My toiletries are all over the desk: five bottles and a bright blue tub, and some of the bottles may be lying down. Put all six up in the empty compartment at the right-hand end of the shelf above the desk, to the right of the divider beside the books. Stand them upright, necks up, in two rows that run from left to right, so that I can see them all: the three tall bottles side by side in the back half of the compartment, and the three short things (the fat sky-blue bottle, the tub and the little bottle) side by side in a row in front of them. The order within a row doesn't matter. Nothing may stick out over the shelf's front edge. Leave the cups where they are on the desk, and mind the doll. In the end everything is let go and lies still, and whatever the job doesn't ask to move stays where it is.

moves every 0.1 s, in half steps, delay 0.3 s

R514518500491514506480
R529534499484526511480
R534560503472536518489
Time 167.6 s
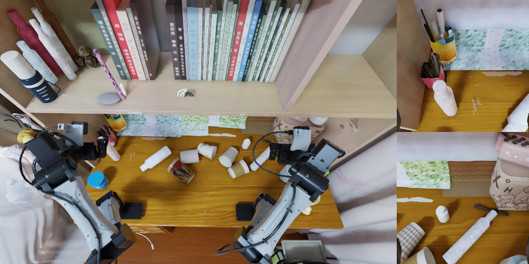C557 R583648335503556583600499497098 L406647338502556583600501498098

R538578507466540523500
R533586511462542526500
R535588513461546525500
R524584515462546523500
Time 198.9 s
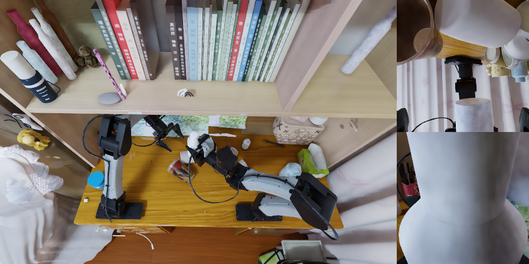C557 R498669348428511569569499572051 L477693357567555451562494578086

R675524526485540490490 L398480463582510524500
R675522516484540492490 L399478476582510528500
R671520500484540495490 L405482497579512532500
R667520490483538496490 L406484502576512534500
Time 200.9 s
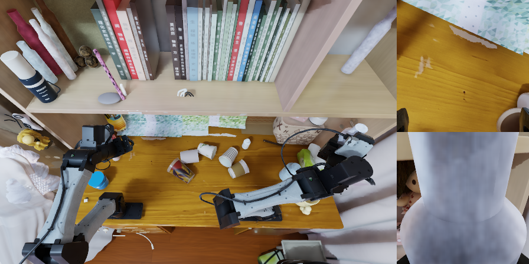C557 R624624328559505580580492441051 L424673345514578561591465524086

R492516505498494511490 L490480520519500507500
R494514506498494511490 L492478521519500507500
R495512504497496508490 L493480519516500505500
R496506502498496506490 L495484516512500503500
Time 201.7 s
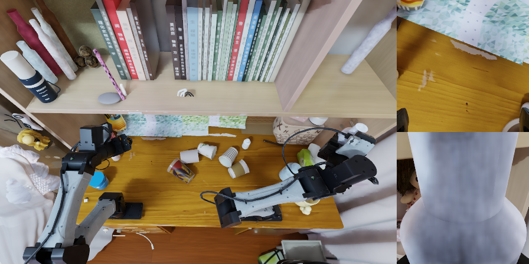C557 R623626328557509582582495443051 L422671347511573567592467521086

hold
hold
hold
R507486493498506503490 L492486505509502508500
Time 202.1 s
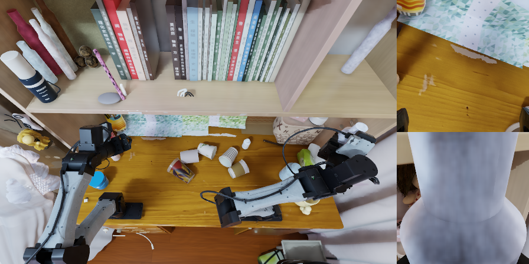C557 R623625328557509582582495444051 L422670348510572568592467521086

R511472483496510507490 L483472513523504517500
R519430474497516505490 L472454518536504525500
R522404469496520502490 L464440520546504532500
R521388475496518502490 L461432520551502535500
R517388480496518502490 L461426520555500537500
R515400491497516505490 L465426518554500539500
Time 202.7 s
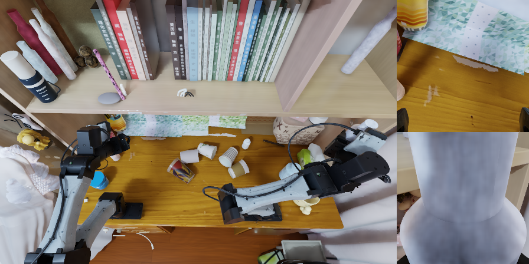C557 R625616326560509580580495440051 L420667349507565576595472516086

R513412499496516507490 L466426516554498539500
R511426512496514510490 L468434513549498536500
R510434521496512510490 L471438508545496531500
R512452541497508512490 L478456505533496523500
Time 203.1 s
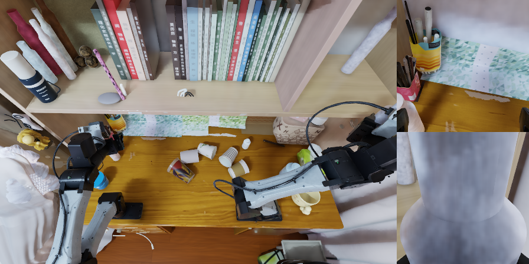C557 R627592324565506575576490435051 L414658350497544590598485510086

R515464555498506515490 L486470503522498514500
R511482590498500518490 L492480502514498509500
R510492615497496519490 L496486502508500505500
R501508636497494519490 L500488500507502504500
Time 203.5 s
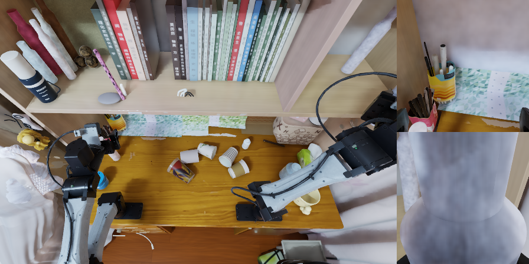C557 R626576331564505577577488437051 L410652350491526596599497510086

R496510640499496516490 L500490500
R491522641501496517490 L500492500
R487522643503496514490 L502492501
R488524635504498512490 L502494501
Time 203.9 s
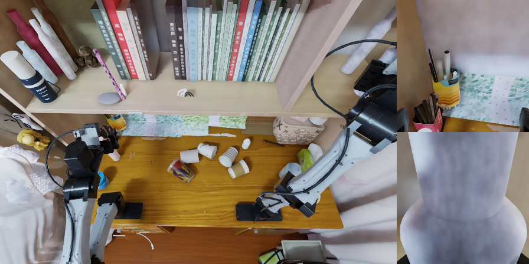C557 R623572354552509585585492448051 L409651350489523597599500511086

R491522627506500509490 L502494501
R498514600508502505490 L503496499
R503506580511504502490
R505494544513506499490
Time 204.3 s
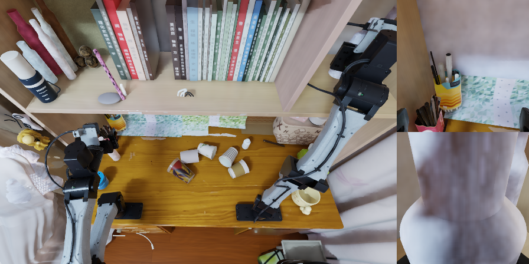C557 R619577377544514589590496456051 L409650350488521597599501512086

R503486518513506499490
R503494502510506499490
R498492489509504501490
R495490485507504500490
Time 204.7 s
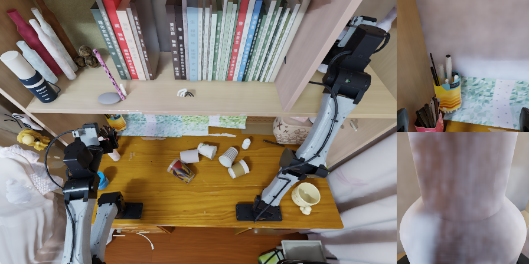C557 R617583392541518589591498459051 L409650350489520597599500511086

R496490488506504502490
R499490494506504502490
R499490494506504502490
R499490494506504502490
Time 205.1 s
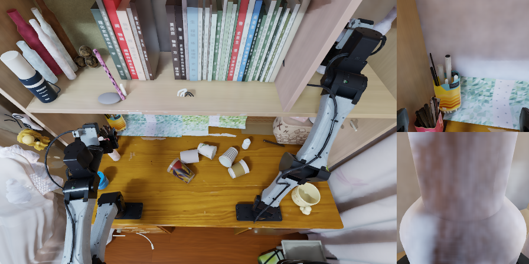C557 R618585393542517589591498458051 L409650350489520597599500511086

R499490494504504500490
R499490494504504500490
R499490494
R499490494
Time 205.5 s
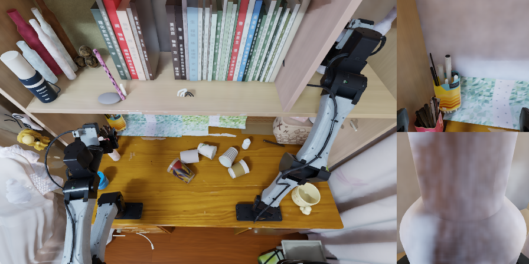C557 R618585393542517589591499458051 L409650350489520597599500511086

R499490494
R498492496
R498494499
hold
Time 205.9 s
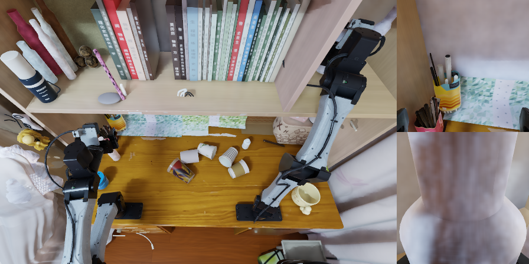C557 R618585392543517589590500456051 L409650350489520597599500511086

hold
hold
hold
R501500503501500498490
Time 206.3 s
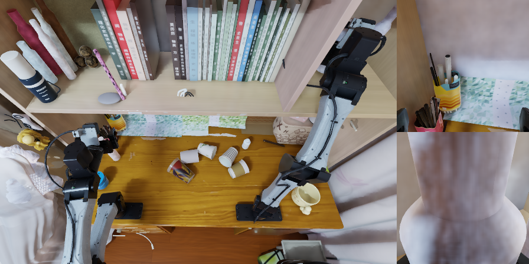C557 R618584392543515589590500456051 L409650350489520597599500511086

R502498501504500498490
R500506500
R499510497
R498506496501500498490
R499508497
R502510501497500501523
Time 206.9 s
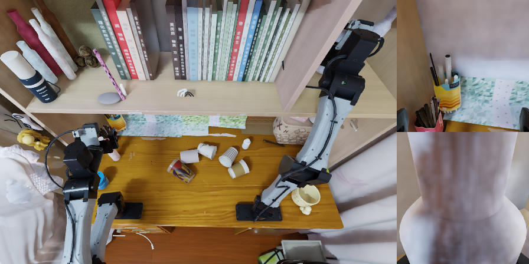C557 R618585392543515589590500456051 L409650350489520597599500511086

R502510501497500501523
R502510501496500502520
R500514500493500503500
R502518501493500503500
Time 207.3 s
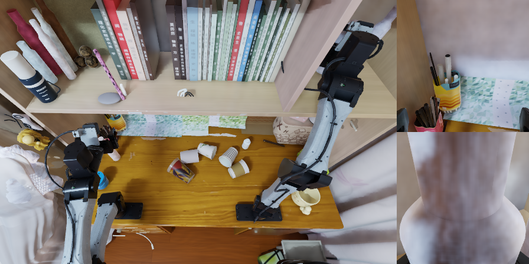C557 R617585392543513589590500456052 L409650350489521597599500511086

R502518501493500503500
R489522476488500504500
R476524452484500506500
R450510411485494505500
R430492382491488504500
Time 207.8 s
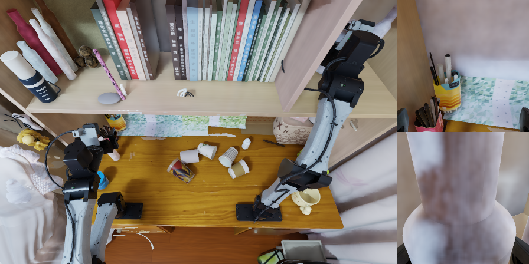C557 R617584391544512589590500456072 L409650350489521597599500511086

R430484363496478502508
R438486363500470500508
R468512375498472499505
R488534395496474500500
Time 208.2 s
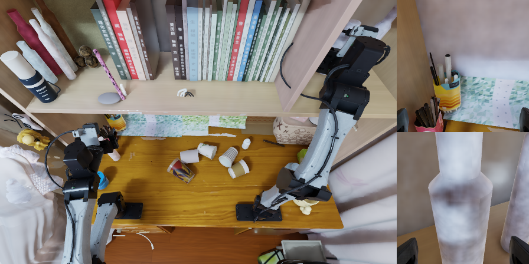C557 R610581377541514590591500458074 L409650350489521597599500511086

R506556423492480502500
R515560443491484504500
R521554463491490506500
R526542474494498506500
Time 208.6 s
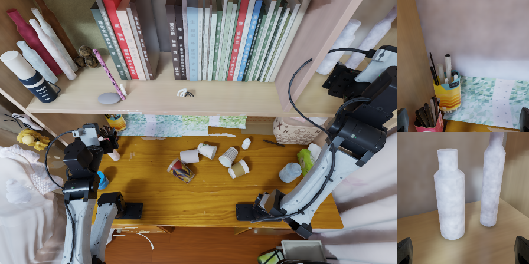C557 R608577350539507592592500461080 L409650350489521597599500511086

R516528494495496504500
R507520504496492502500
R502512508497492501500
R504512509497494501500
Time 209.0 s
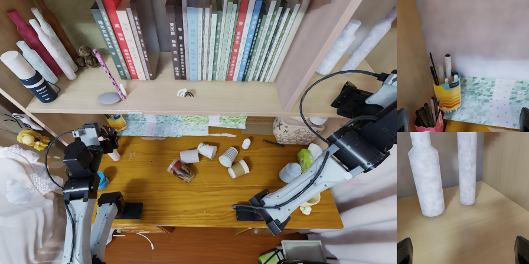C557 R613583341542510590591501458080 L409650350489521597599500511086

R506514509
R507514507
R507512507
R504506505
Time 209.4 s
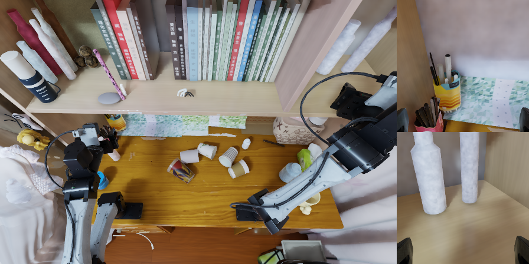C557 R612584341540510591592501460080 L409650350489521597599500511086

R505504503
R505504503
R503504502
R504504500
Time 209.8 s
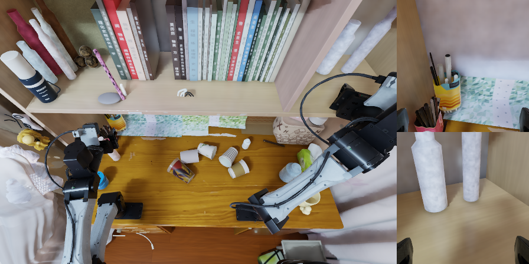C557 R612585341539511592592501461080 L409650350489521597599500511086

R503502499
R500498500
hold
hold
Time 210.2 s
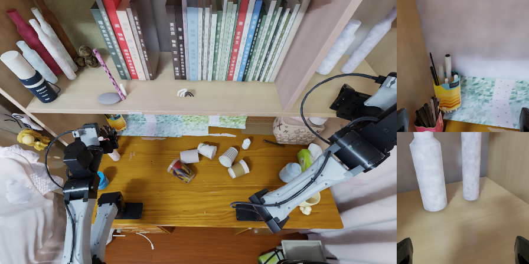C557 R613586342538512592592501461080 L409650350489521597599500511086

R485500493502488497500
R473500487504474493500
R473520468506472490500
R467532455506470487500
R469554447506476487500
R471562448505478484500
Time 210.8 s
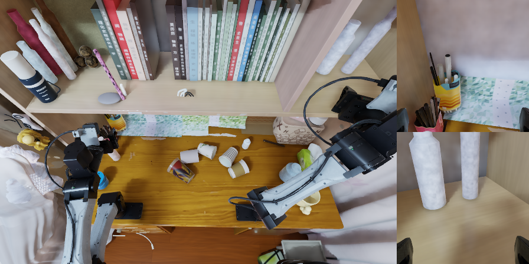C557 R614587339536511593593501464080 L409650350489521597599500511086

R473586464501480487500
R478600479500484488500
R470616507498480492500
R467628526497480493500
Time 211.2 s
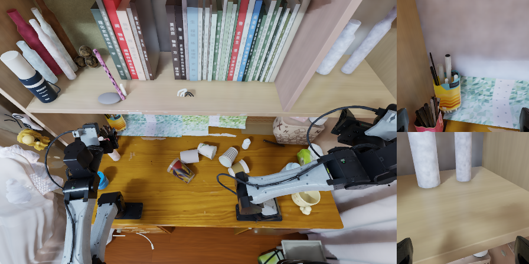C557 R615598328535507593594499465080 L409650350489521597599500511086

R455624552494474494500
R444618569492472495500
R435602577490472494500
R433596576490474496500
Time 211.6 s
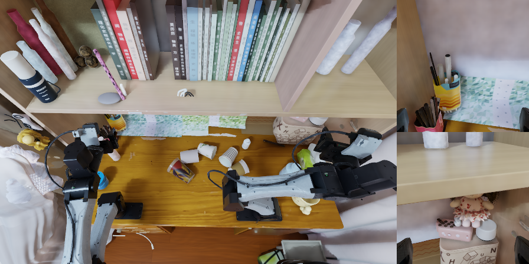C557 R611619329526508596597499474080 L409650350489521597599500511086

R429582571489478498500
R428572565491480499500
R424556561494482498500
R423548558494484498500
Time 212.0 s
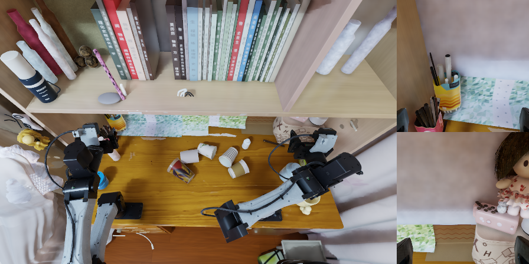C557 R596638342501513599600498499080 L409650350489521597599500511086

R418536555496486500500
R414528554497486498500
R407526553497488501500
R402528554497488501500
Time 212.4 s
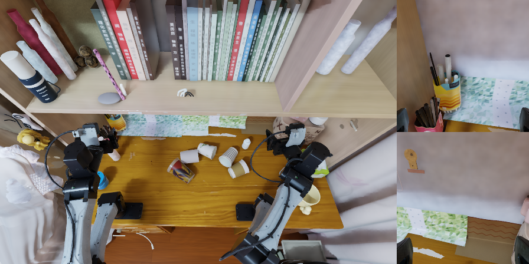C557 R578649352480518596598498521080 L409650350489521597599500511086

R390526551496488502500
R380520547499488502500
R368516540499488502500
R364516532501488503500
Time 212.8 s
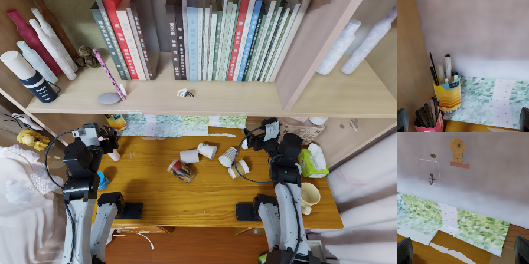C557 R557655359462522590592498539080 L409650350489521597599500511086

R361516525500490504500
R358510519501490506500
R354500514506492506500
R350488512507492507500
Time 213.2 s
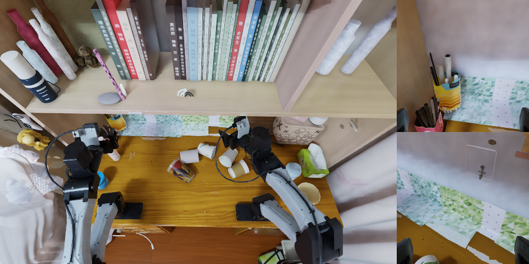C557 R531664363447529580583500555080 L409650350489521597599500511086

R348484508510492511500
R348486505509494513500
R346496500507494511500
R345500494507494511500
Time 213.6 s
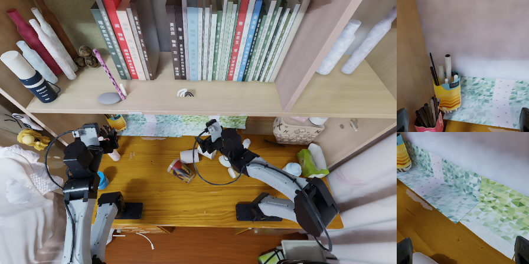C557 R505673361438536570575500566080 L409650350489521597599500511086

R346504490507494511500
R345508487507494511500
R344514484507494511500
R344520481507492511500
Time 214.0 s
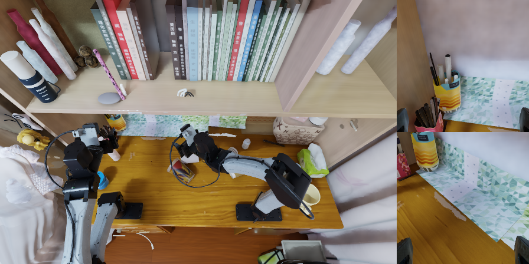C557 R479679358432536563568499573080 L409650350489521597599500511086

R346526478507492511500
R347532476506492513500
R349538473506492513500
R350546471506492513500
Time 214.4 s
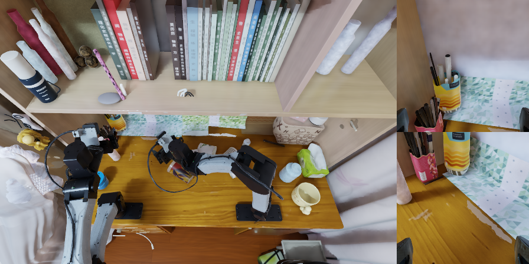C557 R453687353426535558561498579080 L409650350489521597599500511086

R362548471506492513500
R372552473506492513500
R403540481505494510500
R426530486505498510500
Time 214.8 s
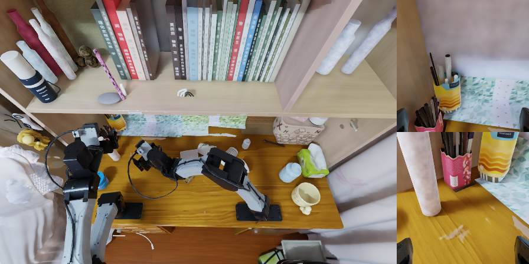C557 R432696349421532553555498583080 L409650350489521597599500511086

R458510492503500507500
R476494497503502507500
R489490498502502504500
R491490499
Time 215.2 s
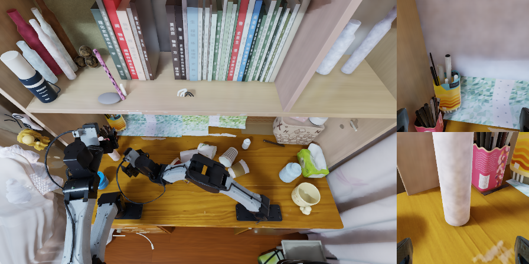C557 R414707345417528548550499586080 L409650350489521597599500511086

R491492499
R491492499
R492494497
R495502497
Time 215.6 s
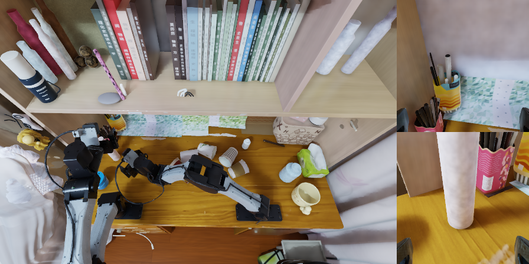C557 R413707344417527548550499587080 L409650350489521597599500511086

R498508496
R501510498
R502506501
hold
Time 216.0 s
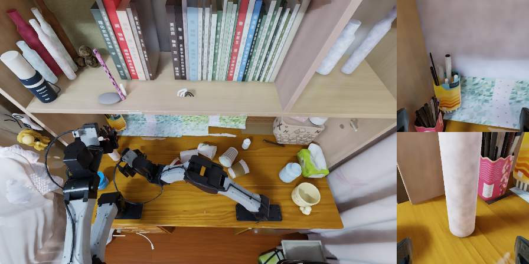C557 R412705344417525549551499586080 L409650350489521597599500511086

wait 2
R489504510
R477510518499500497500
R463514529
R459524535498500496500
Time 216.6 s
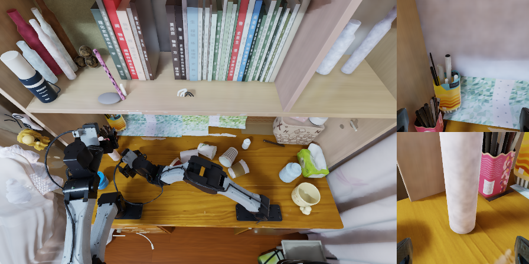C557 R411706344417526549551499586080 L409650350489521597599500511086

R461530535497500493500
R464536534496500491500
R470534533496500488500
R471530531496498488500
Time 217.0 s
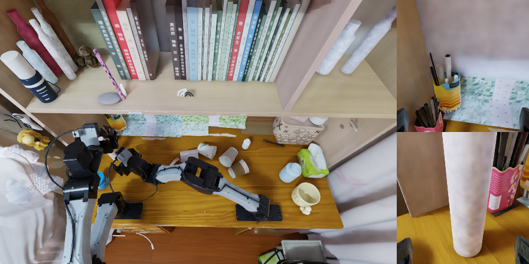C557 R404705347416521550551500586080 L409650350489521597599500511086

R474526526495498490500
R475526524496498491500
R480526520496498491500
R484526518496496491500
